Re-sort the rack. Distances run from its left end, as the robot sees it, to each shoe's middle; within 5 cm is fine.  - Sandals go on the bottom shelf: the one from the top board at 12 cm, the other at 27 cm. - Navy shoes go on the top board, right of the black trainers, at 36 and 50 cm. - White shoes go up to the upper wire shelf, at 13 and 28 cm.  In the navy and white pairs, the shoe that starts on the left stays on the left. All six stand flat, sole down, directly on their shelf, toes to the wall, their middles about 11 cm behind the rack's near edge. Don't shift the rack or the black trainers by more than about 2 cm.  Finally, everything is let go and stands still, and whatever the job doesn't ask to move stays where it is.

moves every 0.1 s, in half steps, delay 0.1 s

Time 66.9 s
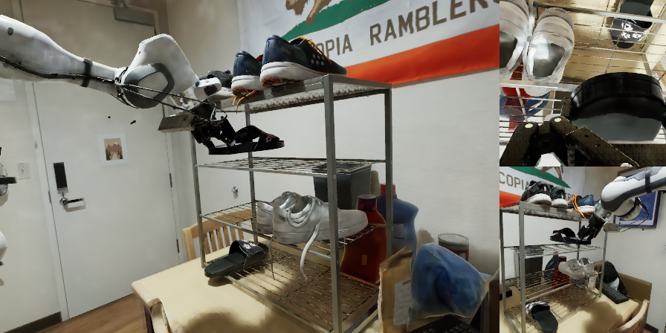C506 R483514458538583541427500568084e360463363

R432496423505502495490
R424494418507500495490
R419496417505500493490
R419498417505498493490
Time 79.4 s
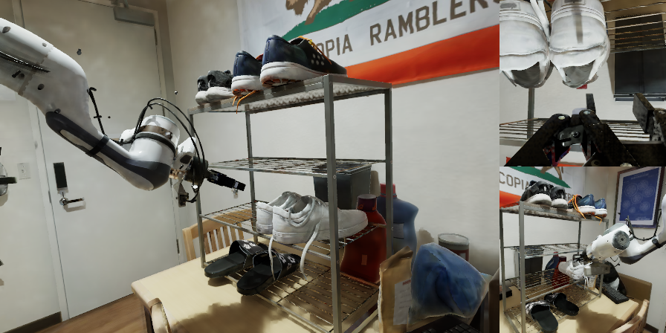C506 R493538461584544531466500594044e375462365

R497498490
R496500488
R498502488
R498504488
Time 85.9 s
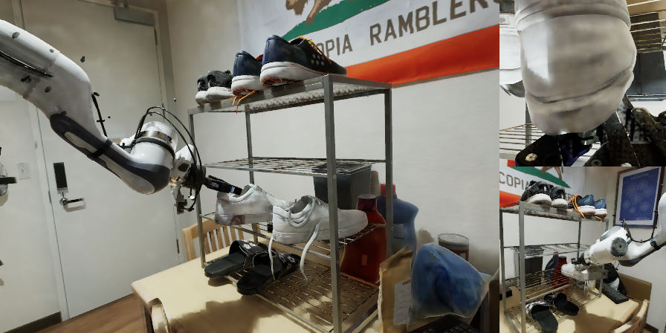C506 R491542464585543531466498594011e376462366

R400462468507504495490
R401460470507504495490
R401460470507506495490
R401458470505504493490
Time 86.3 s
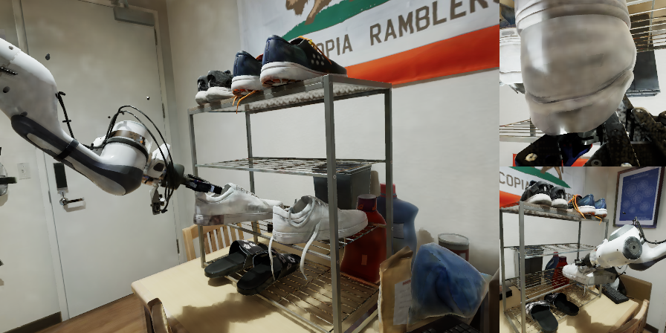C506 R475540460585542532467495594011e361462359

R403458470503504492490
R405456469503504492490
R407454469503504492490
R407450469501502492490
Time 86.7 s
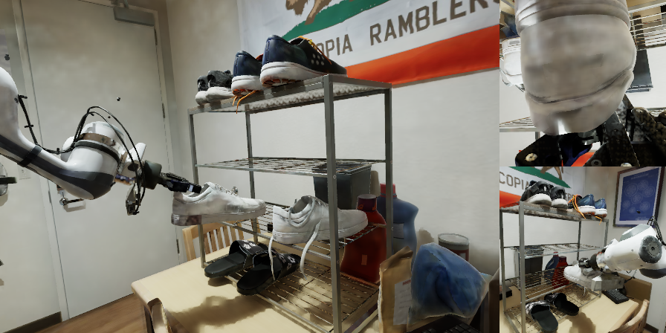C506 R460537458585541532468492594011e348466351

R407446471501502490490
R411436472503502490490
R414430476503502490490
R418420479503502490490
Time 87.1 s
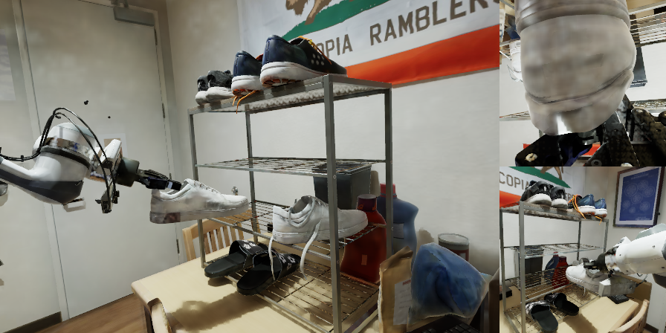C506 R447533455586539532469490595011e337472340

R423412483501500490490
R432404488501500490490
R436400493501498490490
R445396500501498490490e505528437
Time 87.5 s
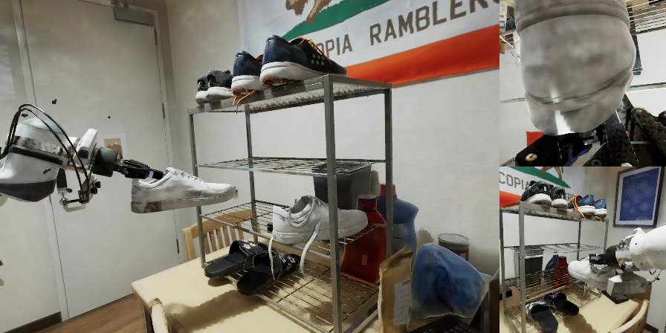C506 R437524453587536532469490595011e333478329

R452392507499498490490e511520452
R465386523499496492490
R475384536499492492490
R494392555497490494490
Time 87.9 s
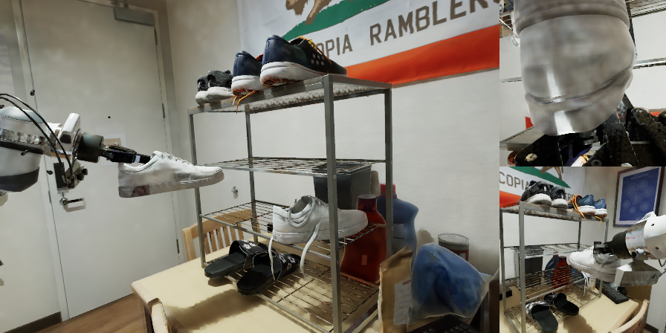C506 R429512452589532533469489594011e333482320

R512400567497488496490
R530416581496486499490
R546426594496486501490
R560438605496482501490
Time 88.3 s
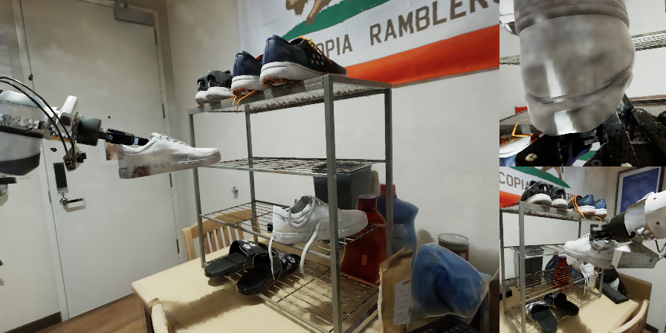C506 R428500457588529537464489593011e334481321

R567444612496482501490
R573450613496480501490
R575452612496480501490
R576456610496480499490
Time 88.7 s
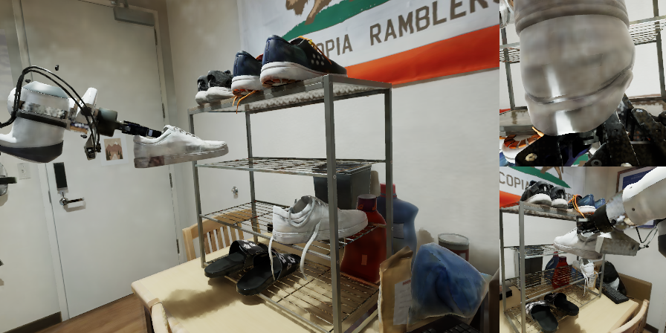C506 R434495468586530542459489591011e339473331

R580460610496482499490
R582466607496482499490
R584470607496482501490
R588476605496482501490
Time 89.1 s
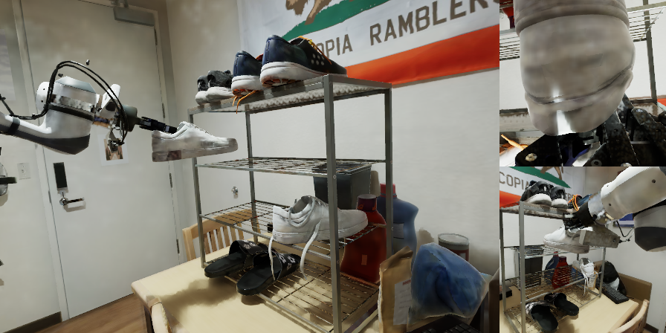C506 R443492479583531547454490588011e347467342

R590478604496484501490
R591482602498484500490
R591482602498484500490
R591484602498482498490
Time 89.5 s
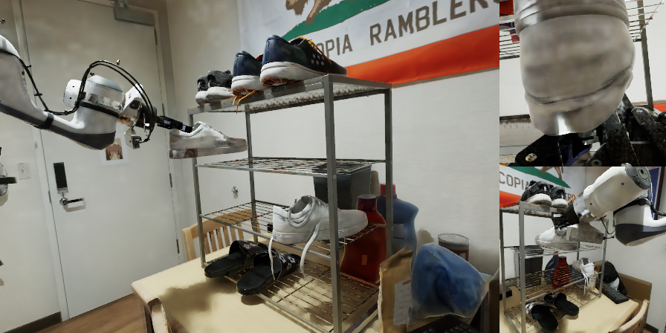C506 R453493490580534550450490586011e357463353

R593484602498482498490
R591488600498484498490
R586494593498484498490
R570494579498486498490
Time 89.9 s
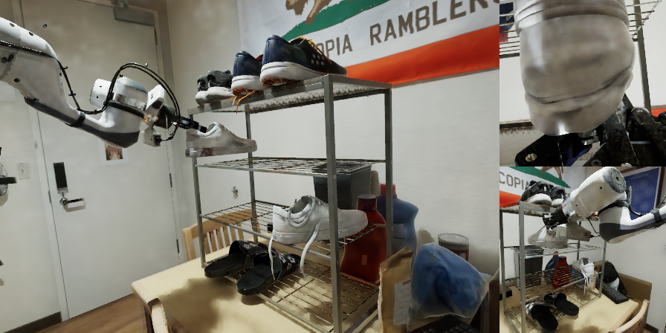C506 R465494501576536554446490583011e370462363

R549506562499488496490
R535512544499490496490
R523516531501490496490
R518506524504492497490
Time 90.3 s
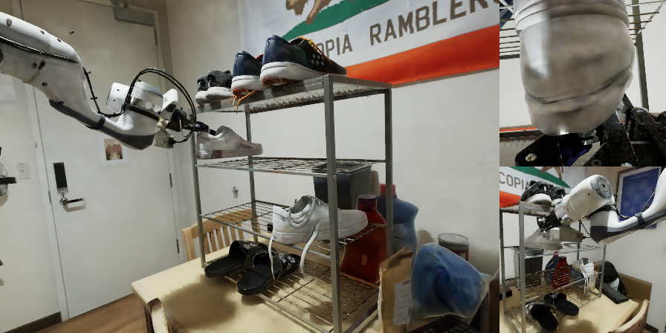C506 R470497507574537556443492582011e377462369

R513502518506494497490
R512500514506496499490
R510502513504496499490
R508506511
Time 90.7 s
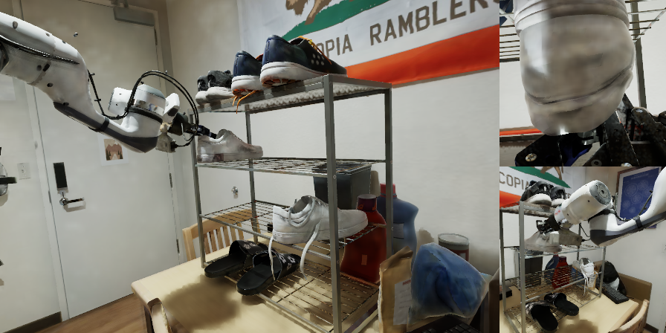C506 R471500508574537557442492581011e378463370

R505510509
R503514508
R505510507
R505508507
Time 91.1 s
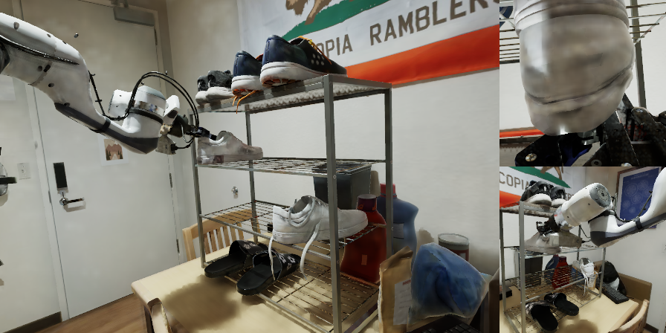C506 R471501508574536557442492581011e378463370

R505508507
R505506507
R505506507
R505506507
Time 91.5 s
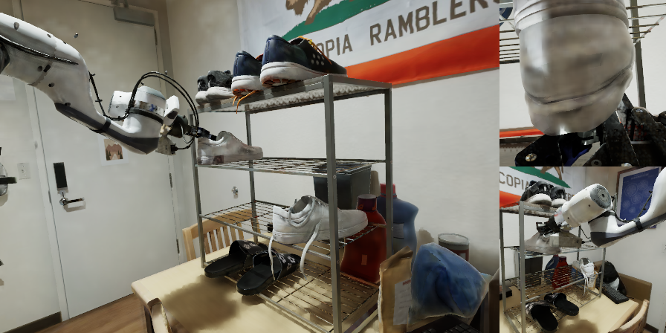C506 R470501508574536557442492581011e378463370

R505506507
R505506507
R505506507
R507506507
R507504507
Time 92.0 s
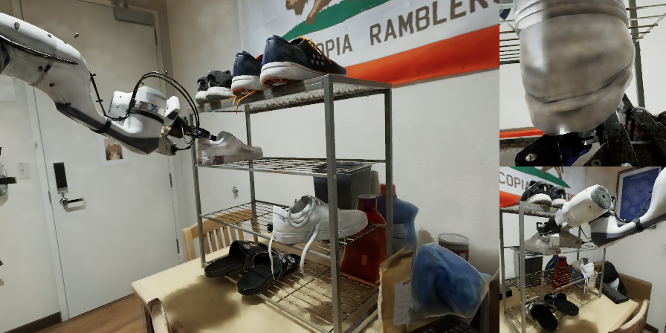C506 R470502508573536558441492580011e378463370

R507504507
R507504507
R507504507
R505502505500500500532
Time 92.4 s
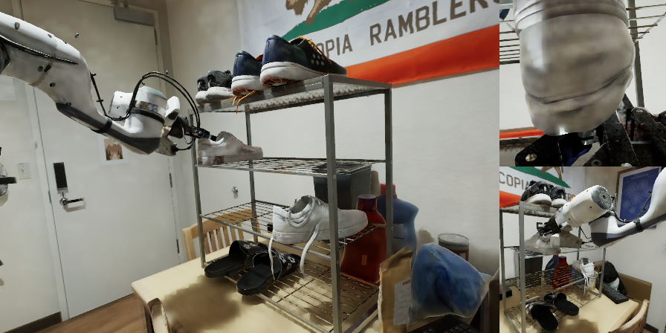C506 R470502508573535558441491580011e378463370

R503502506500500500532
R503502504500500500532
R500500502500500500523
R484484488500500500513
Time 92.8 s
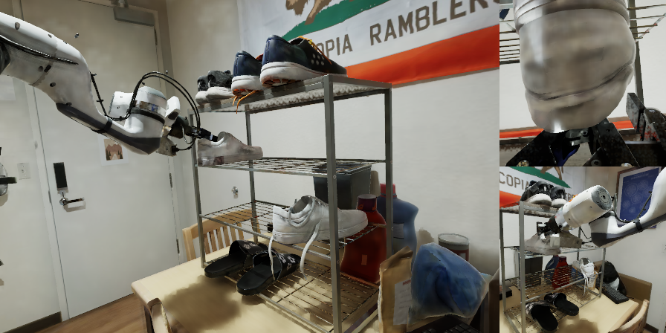C506 R470502508573535558440491580035e378463370

R470466474
R449460457
R433460439
R420470425
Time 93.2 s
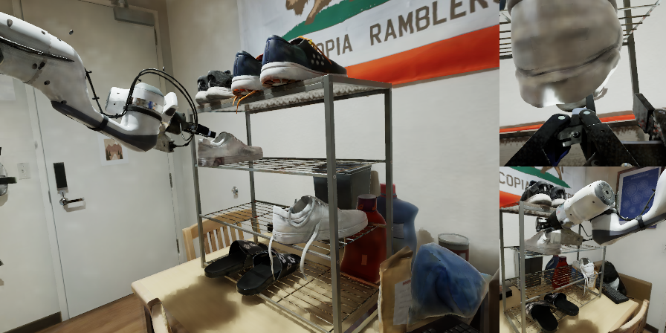C506 R468497508573534560440490579044e376462367

R415478417
R420488406494504501500
R427496399492506501500
R444514389490510501500
